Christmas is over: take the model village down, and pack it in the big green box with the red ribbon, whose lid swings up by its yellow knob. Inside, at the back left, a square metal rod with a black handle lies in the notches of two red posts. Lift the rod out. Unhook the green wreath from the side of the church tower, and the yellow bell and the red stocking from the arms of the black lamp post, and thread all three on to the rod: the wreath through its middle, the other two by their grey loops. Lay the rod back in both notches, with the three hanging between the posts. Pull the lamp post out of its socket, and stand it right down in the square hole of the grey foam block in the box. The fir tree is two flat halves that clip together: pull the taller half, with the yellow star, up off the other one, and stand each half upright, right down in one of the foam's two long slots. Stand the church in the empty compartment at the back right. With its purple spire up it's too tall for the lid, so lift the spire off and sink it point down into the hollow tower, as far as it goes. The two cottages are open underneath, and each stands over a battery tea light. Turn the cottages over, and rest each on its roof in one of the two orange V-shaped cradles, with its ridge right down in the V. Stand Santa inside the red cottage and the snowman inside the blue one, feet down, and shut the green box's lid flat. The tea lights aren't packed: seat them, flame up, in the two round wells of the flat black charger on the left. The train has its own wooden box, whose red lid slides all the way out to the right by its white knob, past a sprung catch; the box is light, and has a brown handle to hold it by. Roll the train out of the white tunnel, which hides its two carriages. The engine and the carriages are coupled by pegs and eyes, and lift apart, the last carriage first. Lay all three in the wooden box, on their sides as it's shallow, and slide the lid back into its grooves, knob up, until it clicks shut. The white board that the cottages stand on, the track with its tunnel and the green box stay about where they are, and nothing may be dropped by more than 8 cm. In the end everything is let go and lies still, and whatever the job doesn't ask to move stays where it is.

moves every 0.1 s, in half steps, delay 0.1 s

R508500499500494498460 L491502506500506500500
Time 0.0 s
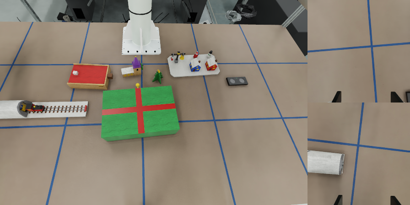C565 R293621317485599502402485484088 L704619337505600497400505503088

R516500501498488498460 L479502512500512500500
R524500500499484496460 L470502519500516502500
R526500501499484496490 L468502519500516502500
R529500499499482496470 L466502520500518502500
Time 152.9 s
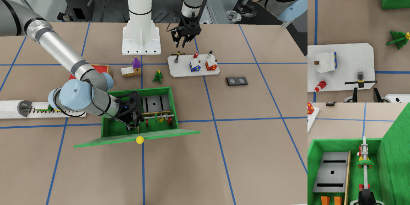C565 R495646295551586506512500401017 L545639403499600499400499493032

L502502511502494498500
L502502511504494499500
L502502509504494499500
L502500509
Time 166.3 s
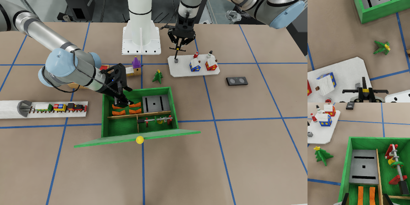C565 R483642322555583509516500401066 L539630388500600500402500521014

R491500551501496496500 L486478467500518500490
R490500553 L484478465500518500490
R490500553 L484478465500518500490
R492498555 L485478463500518500490
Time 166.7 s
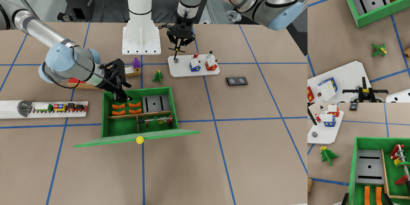C565 R481642327556582509517500401066 L537628385500600500404500529014

R494500546 L487482469500516500490
R494500546500498498500 L487484469500516500490
R492502545 L487486469500516500490
R491502549501498496500 L486488467500516500490
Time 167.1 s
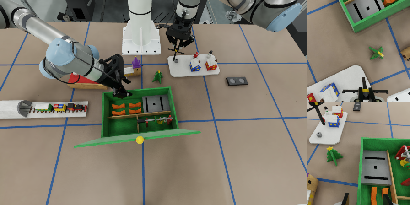C565 R480641332556582510517500402066 L535626381500600500406500535014

R491502551 L484488465500518500490
R490502553501496496500 L484488465500518500490
R490502553 L484488465500518500490
R492502555 L484488465500518500490
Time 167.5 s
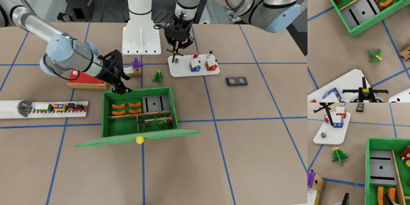C565 R479642338557581510518500402066 L533625377500600500409500542014

R494502546 L487490469500514500490
R494504546500498498500 L487492469500516500490
R492506545 L485494469500516500490
R491508547501498496500 L486494467500516500490
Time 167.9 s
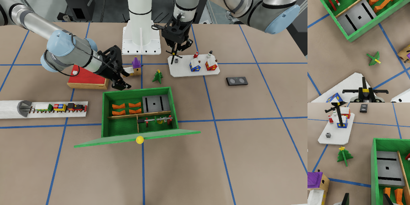C565 R478642343558581511519500402066 L532624373500600500412500548014

R491508551 L484496465500518500490
R490508553 L485496463500518500490
R490508553501496496500 L483496462500518500490
R490508553 L483496462500518502490
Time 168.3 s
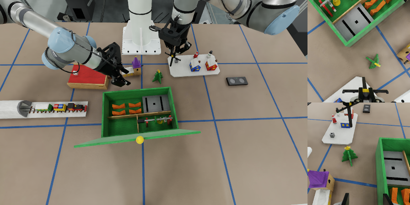C565 R477643348559580511519500402066 L530624369500600500416500554014

R494506544 L485496469500516502490
R494508544 L485496469500516502490
R494510544 L486496467500516500490
R493514548500498498500 L484496465500516500490
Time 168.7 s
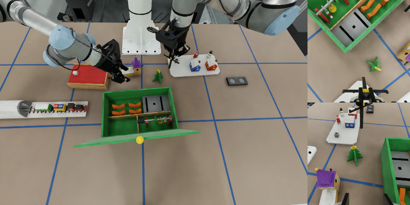C565 R476644353559580512520500402066 L528624365500600500420500560014

R491514549 L483496462500518500490
R491516549501496496500 L483496462500518500490
R491516551 L483496462500518500490
R491516551 L483496462500518500490
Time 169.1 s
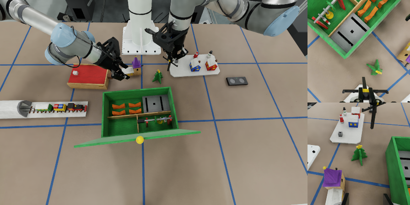C565 R475646358560579513521500402066 L526624361500600501425500566014

R492512543 L485496469500516500490
R492514541 L485496469500516502490
R494516542501498496500 L485496469500516502490
R494518544 L484496465500518502490
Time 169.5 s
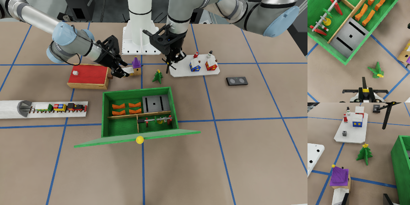C565 R474648363560579513522500402066 L525624357500600501429500571014

R494520546 L483496462500518500490
R491522547 L483496462500518500490
R491522547500496498500 L483496462500518500490
R491522549 L483496462500518500490
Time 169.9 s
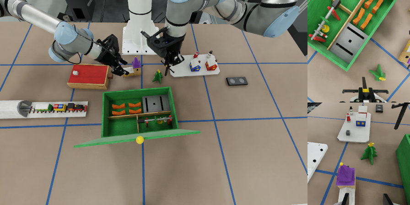C565 R473650368561578514522500403066 L523624353500600501435500576014

R493516539 L485496469500516500490
R495516538 L484496467500516502490
R495514536501498496500 L482496464500518502490
R495516536 L481496460500520502490
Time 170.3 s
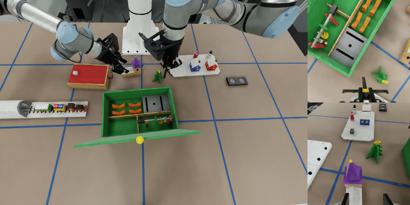C565 R472652372561578514523500403066 L521624349500600501440500580014

R493516535 L480496456500522500490
R493518535 L478496453500522500490
R493518535 L480496456500522500490
R495514528 L480496454500522500490
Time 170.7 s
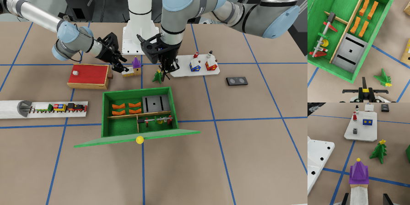C565 R471654376562577515524499403066 L518624344500600501448499585014

R496508520 L480496454500522502490
R497504514 L478496453500522502490
R500500510 L478496453500524502490
R501500506 L478496453500524500490
